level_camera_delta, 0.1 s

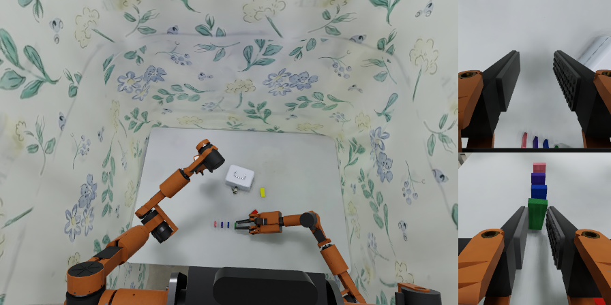R 43 1286 282, -86 51 4, 5 1 100, 18. L -105 1194 502, -4 99 12, 95 0 31, 34. Camera 1327, 0 89 45, 100 0 0

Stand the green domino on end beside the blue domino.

R499508500500500501486 L500500500500500500501
